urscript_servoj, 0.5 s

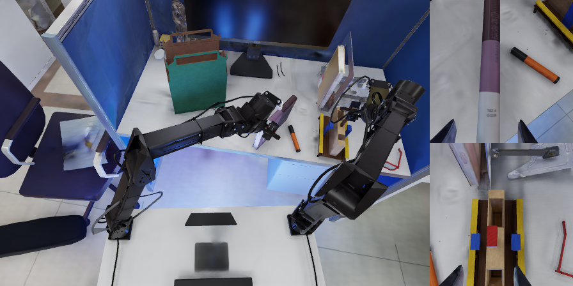R joints -43 78 76 -50 -17 -19, 308 -497 223, 62 -17 -77, -27 -96 -1, 39. L joints -62 121 112 -32 -15 -10, 307 -192 185, 52 -54 -66, -72 -70 0, 48. Camera -164 0 858, 50 -2 -86, -3 -100 1
servoj([-0.7464, 1.3531, 1.3316, -0.8679, -0.2965, -0.3365]) # right
rq_move(142) # right
servoj([-1.0764, 2.1191, 1.9466, -0.5624, -0.2594, -0.1674]) # left
rq_move(117) # left

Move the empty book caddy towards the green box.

servoj([-0.6866, 1.4596, 1.2582, -0.6685, -0.2557, -0.2876]) # right
rq_move(153) # right
servoj([-1.0531, 2.2320, 2.0014, -0.5001, -0.2414, -0.1518]) # left
rq_move(116) # left
